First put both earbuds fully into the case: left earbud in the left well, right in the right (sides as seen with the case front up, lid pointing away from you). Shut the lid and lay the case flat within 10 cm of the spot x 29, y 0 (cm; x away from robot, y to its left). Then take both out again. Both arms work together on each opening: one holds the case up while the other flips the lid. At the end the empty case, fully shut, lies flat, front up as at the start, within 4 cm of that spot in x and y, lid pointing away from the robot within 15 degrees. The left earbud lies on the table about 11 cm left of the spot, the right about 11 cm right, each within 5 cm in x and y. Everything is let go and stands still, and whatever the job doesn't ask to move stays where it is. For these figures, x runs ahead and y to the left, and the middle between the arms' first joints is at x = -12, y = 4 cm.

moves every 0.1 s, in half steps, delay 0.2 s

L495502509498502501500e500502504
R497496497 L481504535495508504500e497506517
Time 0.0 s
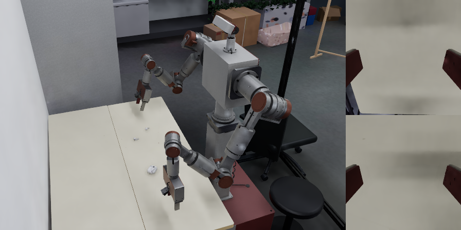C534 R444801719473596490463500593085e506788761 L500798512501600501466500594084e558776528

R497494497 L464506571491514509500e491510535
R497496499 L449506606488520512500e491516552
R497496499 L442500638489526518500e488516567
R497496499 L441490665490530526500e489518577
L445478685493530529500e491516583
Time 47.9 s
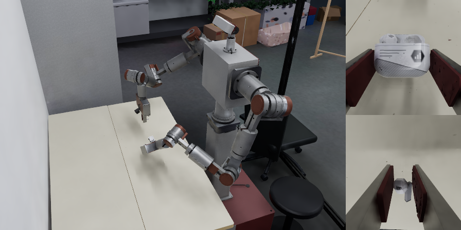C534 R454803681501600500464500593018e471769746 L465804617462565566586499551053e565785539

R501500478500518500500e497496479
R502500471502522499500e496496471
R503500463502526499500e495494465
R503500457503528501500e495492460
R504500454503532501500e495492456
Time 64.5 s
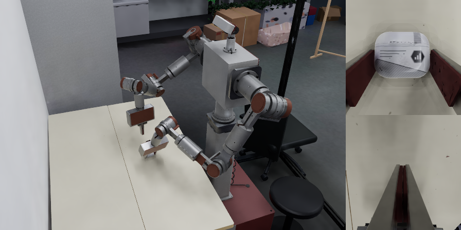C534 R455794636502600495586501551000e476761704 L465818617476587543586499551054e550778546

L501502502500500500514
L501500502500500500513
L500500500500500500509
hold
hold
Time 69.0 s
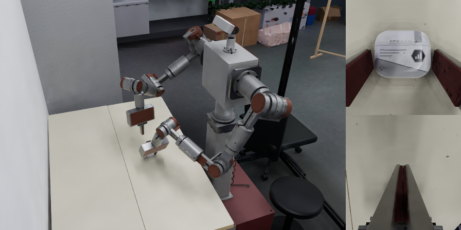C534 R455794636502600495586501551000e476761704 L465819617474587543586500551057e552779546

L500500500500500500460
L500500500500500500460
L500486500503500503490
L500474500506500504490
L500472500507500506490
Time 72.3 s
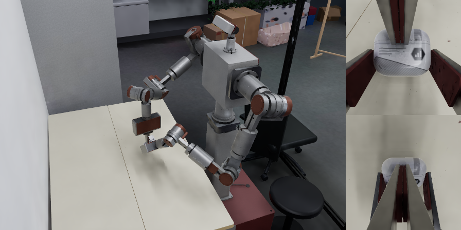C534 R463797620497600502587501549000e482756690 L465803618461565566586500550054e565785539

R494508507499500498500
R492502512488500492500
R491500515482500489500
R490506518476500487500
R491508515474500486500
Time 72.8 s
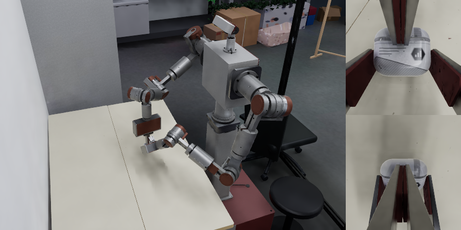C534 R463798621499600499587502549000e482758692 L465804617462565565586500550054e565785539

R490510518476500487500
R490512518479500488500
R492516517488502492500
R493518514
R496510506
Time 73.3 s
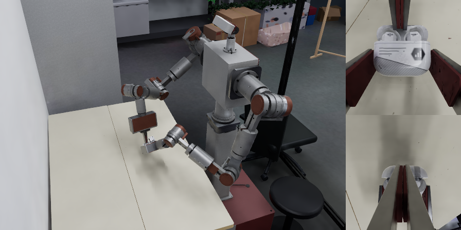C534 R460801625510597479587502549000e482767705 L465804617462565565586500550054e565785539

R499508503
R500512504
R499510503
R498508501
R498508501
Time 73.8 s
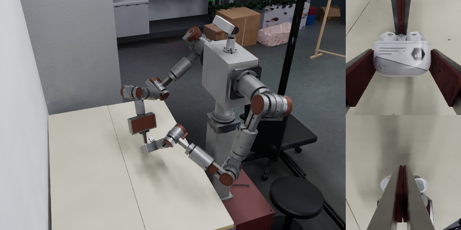C534 R460804626510597478588502548000e483768707 L465804618461565565586500550054e565785539

R503494503512500508514
R507478506524500513508
R505478502520498511500
R503488501515500509500
R503496501512500508500
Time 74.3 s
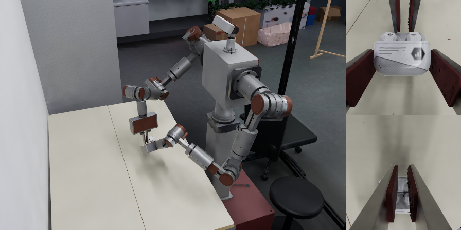C534 R461802627505599487587502549008e482766704 L466804618462565566587500550054e565785539

R504498500510500507500
R504498500511500506508
R504498500511500506508
R504496500511500506500
R503498501506500504500
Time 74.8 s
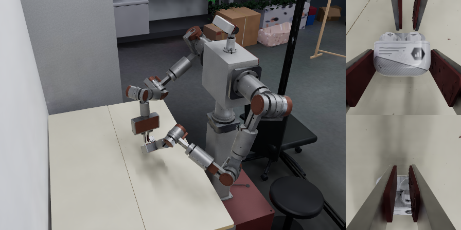C534 R461801628499600499587502549013e481762698 L465804618462565566587500550054e565785539

R502498499507500506500
R504500500511500506500
R505498498511500506500
R504498498511500506506
R504498500512500508506
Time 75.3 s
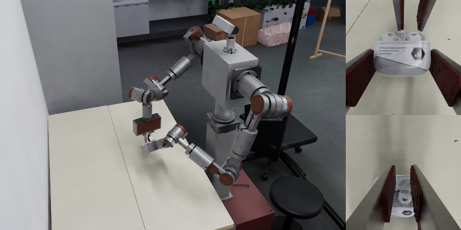C534 R462801628494600507587501549014e482759694 L465804618462565566587500550054e565785539

R504498500511500506500
R502500499506500504500
hold
hold
hold
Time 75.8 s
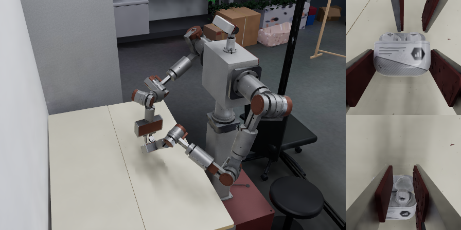C534 R463801628490598516587501549020e483757690 L465804618462565566587500550054e565785539

hold
R504500498498498496500
R506498495
R505498496498498496500
R505500496
R503502497
R503502497
R502502495
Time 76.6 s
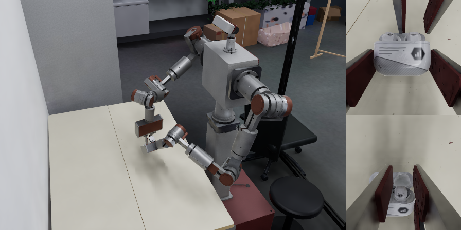C534 R464801627491598515587500550020e483757690 L465804618462565566587500550054e565785539

R502502495
R503502497
hold
R501500497
R502500495e512504492
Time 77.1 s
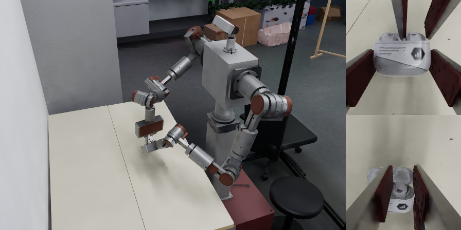C534 R465801626492599515587500550020e484756689 L465804618462565566587500550054e565785539

R503502497e512504492
R503502497
R503502497
R502502495
R502502495
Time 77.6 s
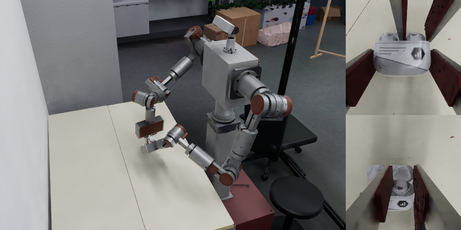C534 R465801625491599515587500550020e485757688 L465804618462565565586501550054e565785539

hold
hold
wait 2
R500500500500500500495
R500500500500500500495
R500500500500500500494
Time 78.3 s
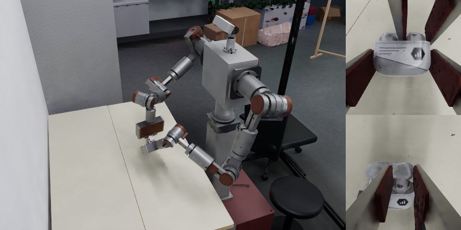C534 R465802624491599515587500550019e486757687 L465804618462565565586501550054e565785539

R500500500500500500494
R500500500500500500494
R501500502500500500495
R500500500500500500495
R496498506500500500507
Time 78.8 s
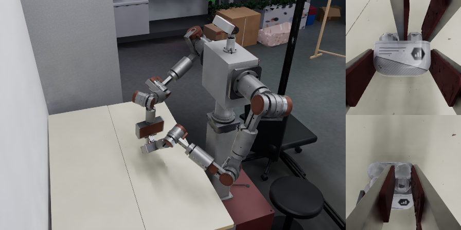C534 R465802624491598515587500550016e486757687 L465804618462565565586501550054e565785539

R492496512
R493496514
R493496514
R492496512
R495496509
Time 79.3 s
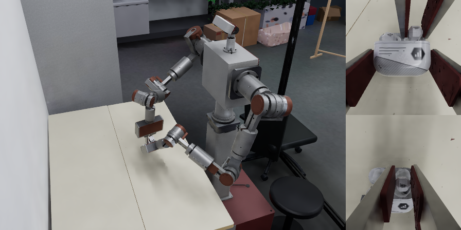C534 R464801626491598515587501550015e485757688 L465804618462565565586501550054e565785539

R494492511
R491486515
R492480512
R495474509
R498484505
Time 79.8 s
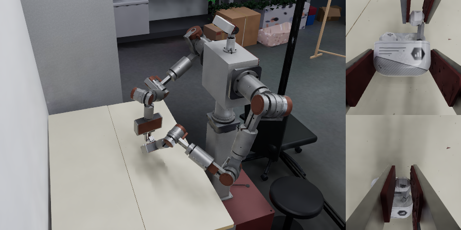C534 R462799629491598515587500550014e483757690 L465804618461565565586501550054e565785539

R499496503
hold
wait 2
R499512512497500497500e499514518
R495544546490500492500e498550563
R495576592483500488500e504586617
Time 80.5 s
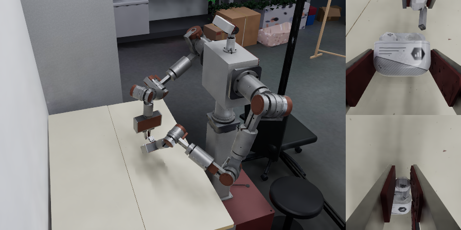C534 R462796631491599514587500550014e482758694 L465804618461565565586501550054e565785539

R502590622482502489500e518600648
R510580623485502491500e528586643
R511552587493500494500e525554599
R507522539e512520541
R501506508
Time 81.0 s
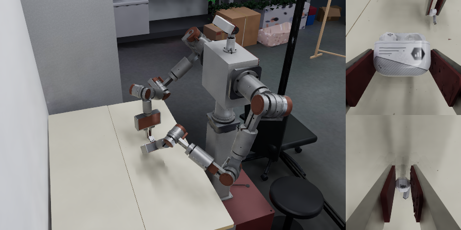C534 R463814655500600501586499550014e485776719 L465804618461565565586501550054e565785539

hold
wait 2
R500506500
R500514500499500503500
R500514500
R501510502
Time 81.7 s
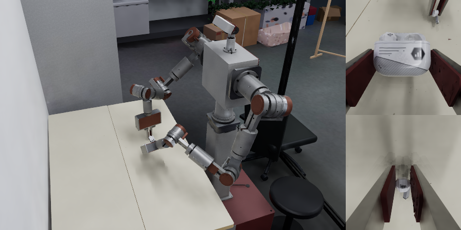C534 R463816657500600500586500550014e486778724 L465804618461565565586501550054e565785539

R500506500
R500506500
R500504500
hold
R500502500500500500514
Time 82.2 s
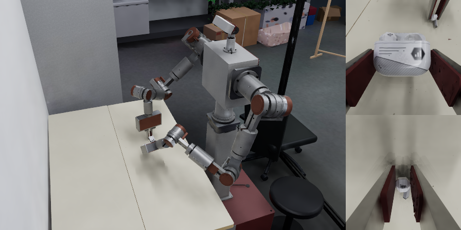C534 R463818657499600500586501551014e487779725 L465804618461565565586501550054e565785539

R500500500500500500513
hold
hold
hold
hold
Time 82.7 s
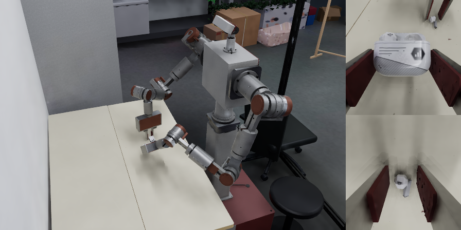C534 R463818657499600500586501551028e487779725 L465804618461565565586501550054e565785539

R500488500
R500476500
R500472500
R500480500
R500480500
R500474500
R500470500
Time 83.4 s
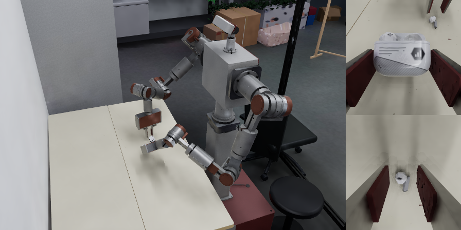C534 R463813658499600501586500551027e486778724 L465804618461565565586501550054e565785539

R500472500
R499472498
R501472497
R500484500
hold
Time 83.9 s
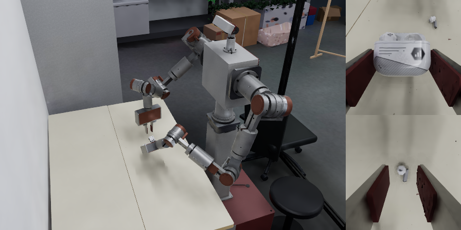C534 R463806658499600501586500551027e483775722 L465804618461565565586501550054e565785539

hold
hold
R499500487e499496487
R493496459502502499500e493482461
R484492426504502500500e488464431
R481486403508500503500e488448406
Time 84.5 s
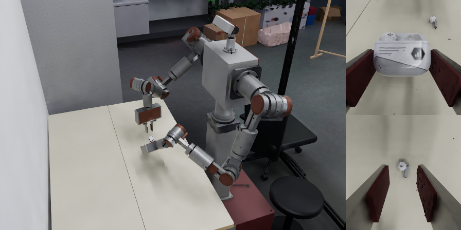C534 R463805655500600501586500550027e483773718 L465804618461565565586501550054e565785539

R483484394511500506500e492436396
R487482398513498509500e500430397
R489482413514498511500e505434410
R493484435511498510500e507446429
R498488461505500506500e507466457
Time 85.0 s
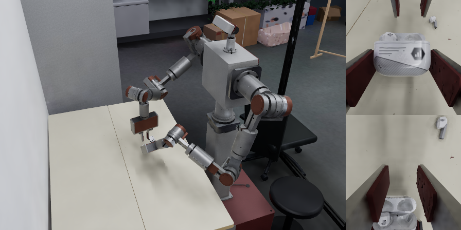C534 R458802632495599510587499550028e481760697 L465804618461565565586501550054e565785539

R500494485e503486483
hold
hold
hold
hold
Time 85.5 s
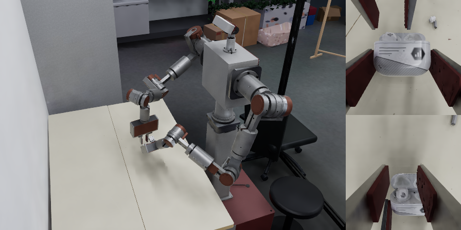C534 R458800625492599514587500550028e482754688 L465804618461565565586501550054e565785539

R499504498
R500506496
R500504496
R502504495
R502502495
R503502497
R503502497
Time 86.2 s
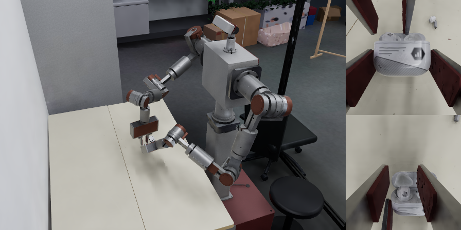C534 R458801624492599514587500550028e482753687 L465804618461565565586501550054e565785539

R502500495
R502500495
Re512502492
R502502499e512504492
R503504497
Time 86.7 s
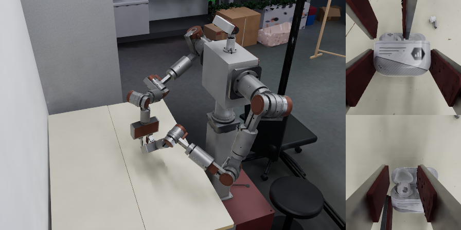C534 R458801622491599514587501550028e483753686 L465804618461565565586501550054e565785539

R503502497
R503500497
R503502497
R502502495
R502500495
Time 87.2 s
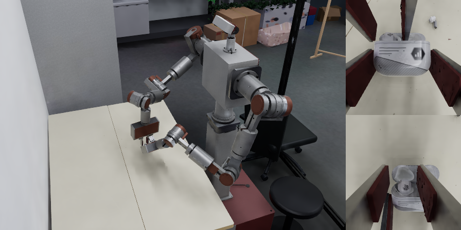C534 R459801622491599514587501549028e485753685 L465804618461565565586501550054e565785539

hold
hold
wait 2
R500500500500500500495
R500500500500500500495
R500500500500500500494
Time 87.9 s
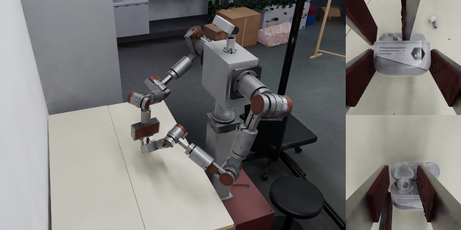C534 R459802621491599514587500550026e485753685 L465804618462565565586501550054e565785539

R500500500500500500494
R500500500500500500494
R500500500500500500494
R500500500500500500494
R500500500500500500494
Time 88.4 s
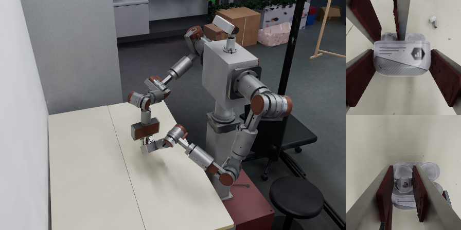C534 R459802621491599514587500550018e485753685 L465804618462565565586501550054e565785539

R500500500500500500495
R500500500500500500495
R496498506500500500507
R492498512
R491496515
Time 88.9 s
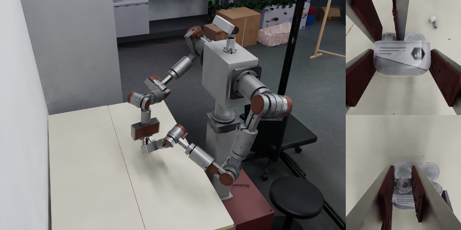C534 R459802621492599514587500550017e485753685 L465804618462565565586500550054e565785539

R493496514
R492496512
R495498509
R494492511
R491486515500500500507
